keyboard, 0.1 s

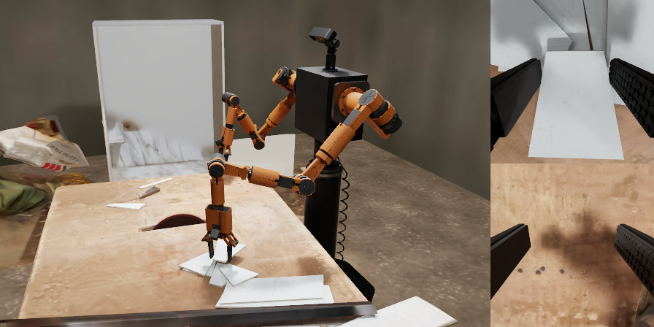R -120 789 2153, -21 97 -11, -35 3 94, 73. L -84 841 1362, 2 100 3, -93 1 36, 59. Camera 882, 0 34 94, 100 0 0

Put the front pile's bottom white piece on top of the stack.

L> a11 f1 s3 q4 x18
